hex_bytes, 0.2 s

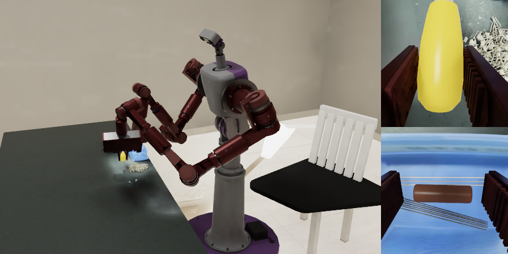R -263 788 1816, -16 98 -7, -35 1 94, 51. L -306 751 1658, -10 87 49, 98 -1 21, 25. Base. Camera 820, 0 34 94, 100 0 0

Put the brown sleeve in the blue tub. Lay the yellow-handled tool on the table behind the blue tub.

86685C6697F89797E87628517EF81F80C7F07EDDC4802800805
